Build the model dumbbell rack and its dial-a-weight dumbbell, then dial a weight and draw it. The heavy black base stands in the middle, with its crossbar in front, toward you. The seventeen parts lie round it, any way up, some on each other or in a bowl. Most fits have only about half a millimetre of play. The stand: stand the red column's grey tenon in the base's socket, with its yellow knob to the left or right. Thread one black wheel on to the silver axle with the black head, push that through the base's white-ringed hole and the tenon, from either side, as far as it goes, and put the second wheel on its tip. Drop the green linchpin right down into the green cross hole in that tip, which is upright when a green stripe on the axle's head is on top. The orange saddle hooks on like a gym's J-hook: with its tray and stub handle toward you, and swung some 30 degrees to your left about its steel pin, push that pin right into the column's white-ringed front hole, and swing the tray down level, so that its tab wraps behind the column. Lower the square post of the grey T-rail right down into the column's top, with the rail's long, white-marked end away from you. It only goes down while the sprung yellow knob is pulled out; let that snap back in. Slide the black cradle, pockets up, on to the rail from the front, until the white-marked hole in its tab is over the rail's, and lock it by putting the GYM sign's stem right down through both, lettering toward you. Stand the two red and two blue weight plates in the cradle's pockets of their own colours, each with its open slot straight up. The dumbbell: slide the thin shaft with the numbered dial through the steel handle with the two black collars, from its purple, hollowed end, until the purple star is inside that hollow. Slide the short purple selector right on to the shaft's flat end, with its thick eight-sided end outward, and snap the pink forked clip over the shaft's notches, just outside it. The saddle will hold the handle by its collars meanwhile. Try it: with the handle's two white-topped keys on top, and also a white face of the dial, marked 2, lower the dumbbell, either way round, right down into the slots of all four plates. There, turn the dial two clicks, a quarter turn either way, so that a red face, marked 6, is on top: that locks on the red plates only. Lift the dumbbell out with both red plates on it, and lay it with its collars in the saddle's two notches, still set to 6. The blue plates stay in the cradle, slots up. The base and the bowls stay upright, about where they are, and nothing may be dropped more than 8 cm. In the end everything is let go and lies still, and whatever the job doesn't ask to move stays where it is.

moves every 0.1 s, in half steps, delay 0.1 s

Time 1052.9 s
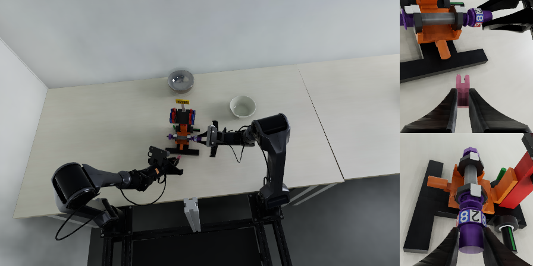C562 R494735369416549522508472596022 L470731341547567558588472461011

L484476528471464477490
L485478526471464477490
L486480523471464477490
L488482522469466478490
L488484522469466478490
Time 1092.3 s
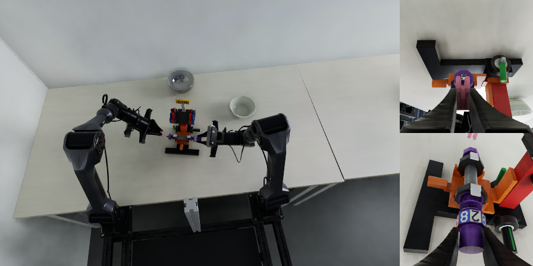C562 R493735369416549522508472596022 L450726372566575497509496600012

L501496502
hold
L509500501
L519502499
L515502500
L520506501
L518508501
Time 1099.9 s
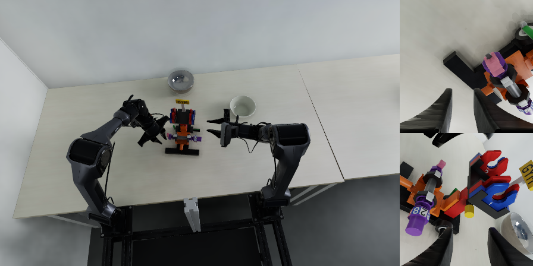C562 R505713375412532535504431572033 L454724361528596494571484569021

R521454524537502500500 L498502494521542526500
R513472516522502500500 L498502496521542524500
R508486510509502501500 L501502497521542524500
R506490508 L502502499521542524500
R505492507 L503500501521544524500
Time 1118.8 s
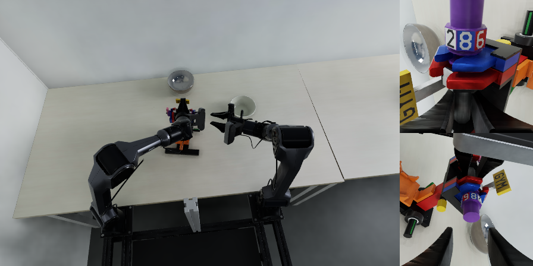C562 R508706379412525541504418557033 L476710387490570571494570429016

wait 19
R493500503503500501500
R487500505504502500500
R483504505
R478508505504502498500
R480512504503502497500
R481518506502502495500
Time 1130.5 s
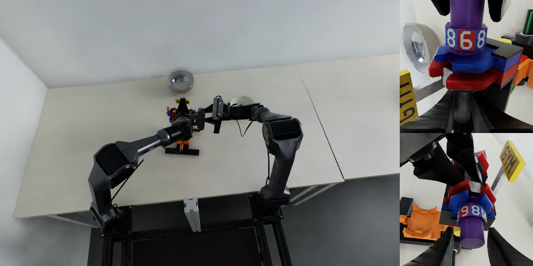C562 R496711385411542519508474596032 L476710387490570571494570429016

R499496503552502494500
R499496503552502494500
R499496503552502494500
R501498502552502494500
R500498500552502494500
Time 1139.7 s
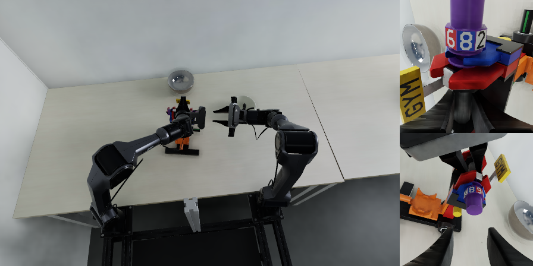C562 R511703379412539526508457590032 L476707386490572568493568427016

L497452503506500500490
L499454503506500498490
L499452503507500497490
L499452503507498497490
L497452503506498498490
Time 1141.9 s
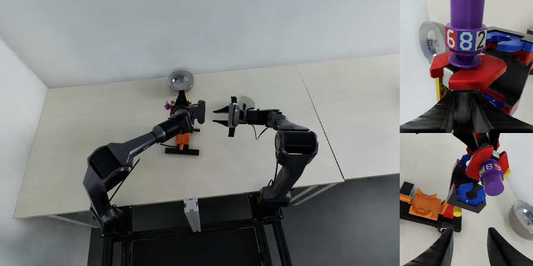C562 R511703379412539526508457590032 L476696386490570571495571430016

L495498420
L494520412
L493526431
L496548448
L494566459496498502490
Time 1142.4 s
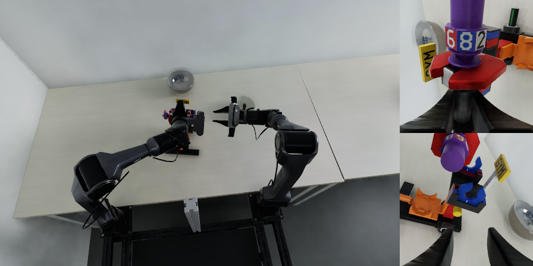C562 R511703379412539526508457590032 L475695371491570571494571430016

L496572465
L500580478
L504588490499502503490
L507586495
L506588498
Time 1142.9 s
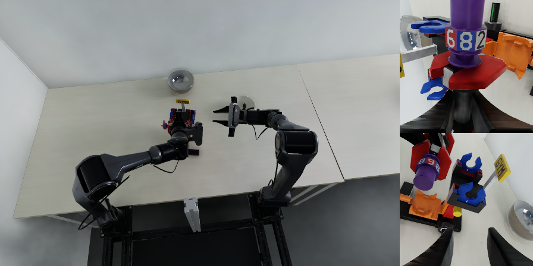C562 R511703379412539526508457590032 L473709368489569571496571430016

L504580500498500505490
L501574502
L498562501
L498554501
L495546504
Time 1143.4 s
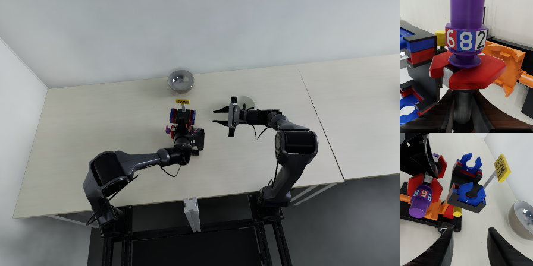C562 R511703379412539526508457590032 L475719369489569572495572431016

L493542505
L493540503
L490538502
L489538500495500504490
L489538500495500504490
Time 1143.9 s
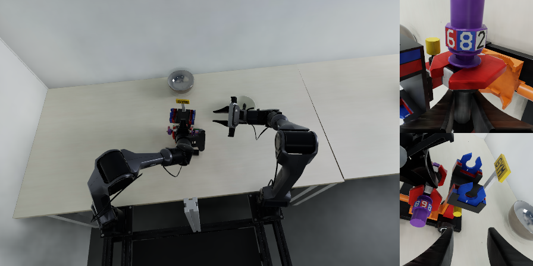C562 R511703379412539526508457590032 L476723370490569572495572431016

L488536498496500506490
L490530496496500506490
L489526494496498506490
L489522494496498506490
L487522495496498506490
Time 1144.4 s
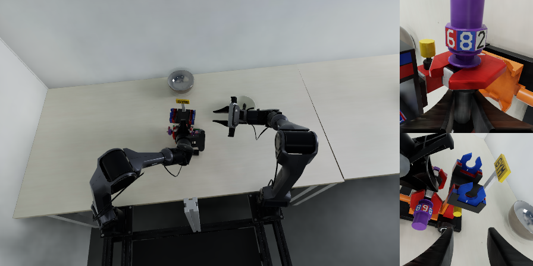C562 R511703379412539526508457590032 L476725371490569572495572431016

L487520495496498506490
L487520495496498506490
L489516494
L490512496
L492506497
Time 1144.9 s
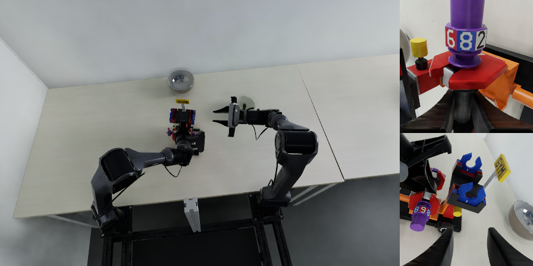C562 R511703379412539526508457590032 L475727371488569571494571430016

L495502498
hold
hold
L499504498
L499508498503500501490
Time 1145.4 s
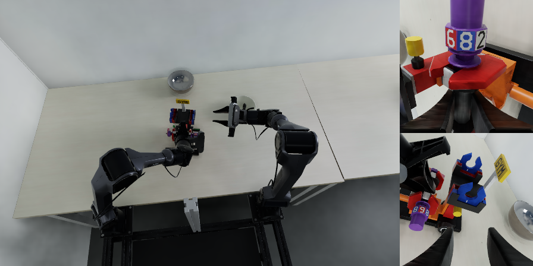C562 R511703379412539526508457590032 L474728370488570571494570429016

L500512500
L500514500
L503512501
L503512503
L503514503
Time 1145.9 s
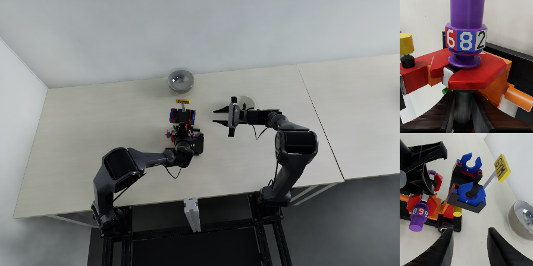C562 R511703379412539526508457590032 L473730370486569571494571429016

L505516502
L504512500
L507512501
L507512501
L507514501
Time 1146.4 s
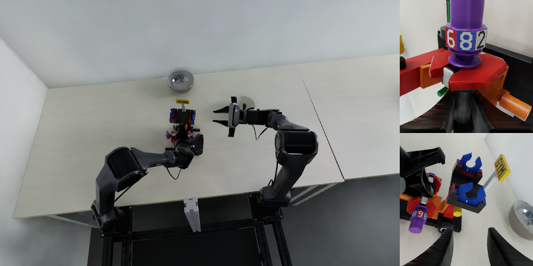C562 R511703379412539526508457590032 L473733370486569571494571430016

L507514501
L506514500
L506514500
L506510500
L504508498
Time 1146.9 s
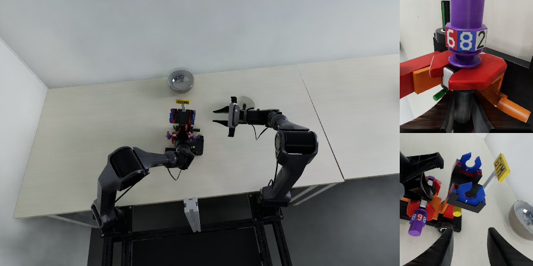C562 R511703379412539526508457590032 L473735371486569572494571430016

L504506498
L504506498
L504504498
L506506498
L504504498
L504504498
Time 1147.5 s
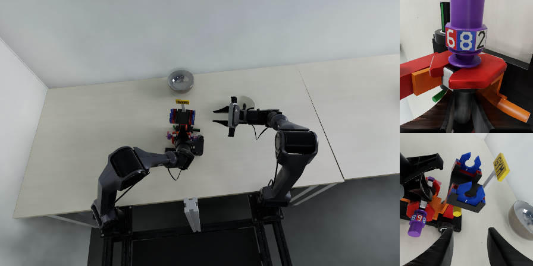C562 R511703379412539526508457590032 L474735371487569572494571430016

hold
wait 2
L503502497
L505504496498500496490
L505504496498500496514
L505502496499500498509
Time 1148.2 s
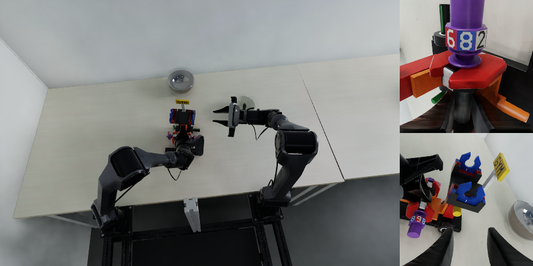C562 R511703379412539526508457590032 L474736371488569571494571430017

L503502497499500498507
L503502497
L503502497
L503502497
L504502498
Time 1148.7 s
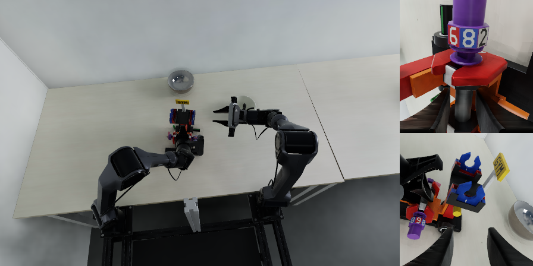C562 R511703379412539526508457590032 L474736371488569571495571430025

hold
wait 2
L503488486
L503476475
L503464464501500502509
L497456460501498502509
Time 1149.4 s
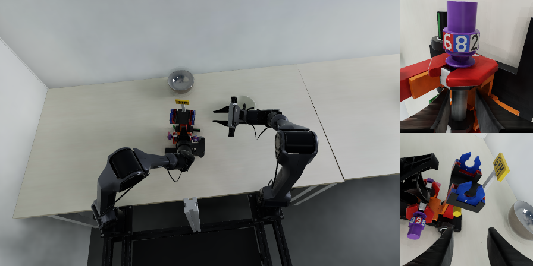C562 R511703379412539526508457590032 L476735368490570571494571430027

L487450458501496502505
L480446456
L456454466501500502500
L440466479502504504500
L435478488502506504500
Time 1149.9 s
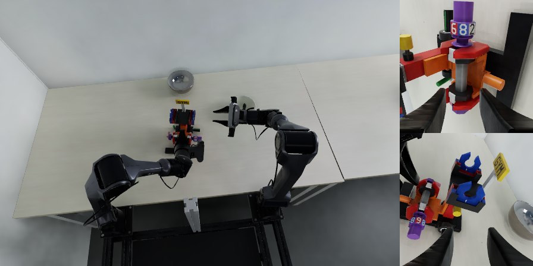C562 R511703379412539526508457590032 L472725359491570571493571430033

L458486498501506502500
L468488500500506500500
L472488501502506499500
L473488498503506501500
L476488499503506501500
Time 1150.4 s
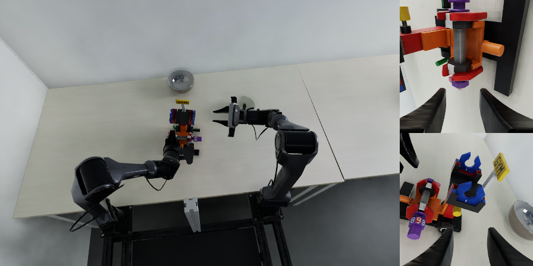C562 R511703379412539526508457590032 L465724357493570571490571430033

L478488500
L479490502
L479490502500504500500
L479490502
L485492500
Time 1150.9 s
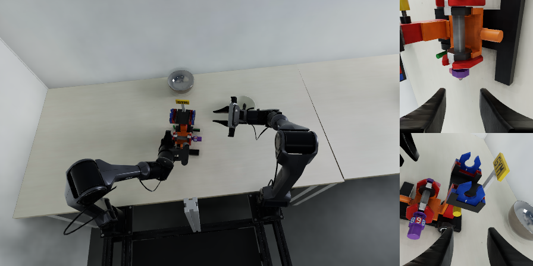C562 R511703379412539526508457590032 L461722357495570572488571430033

L490494502
L494494502
L497494503
L497494503
L497494503
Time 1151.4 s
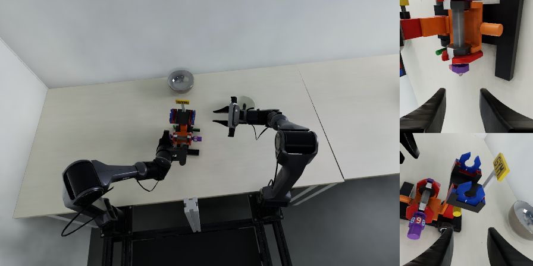C562 R511703379412539526508457590032 L460722357495570572487571430033

L497496503
hold
hold
hold
hold
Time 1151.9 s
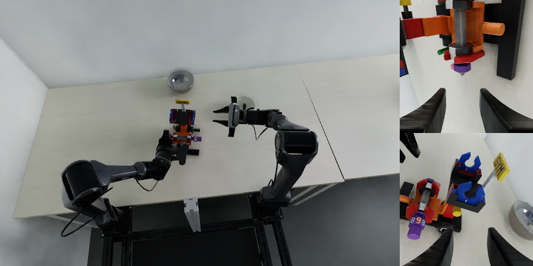C562 R511703379412539526508457590032 L460721357495569572487571431033

hold
hold
hold
hold
hold
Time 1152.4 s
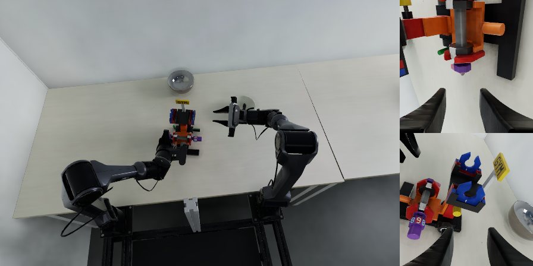C562 R511703379412539526508457590032 L460721357496569572487571431033

hold
hold
hold
hold
hold
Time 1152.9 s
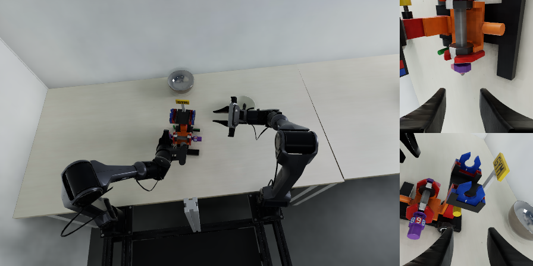C562 R511703379412539526508457590032 L460721357496569572487571431033

done
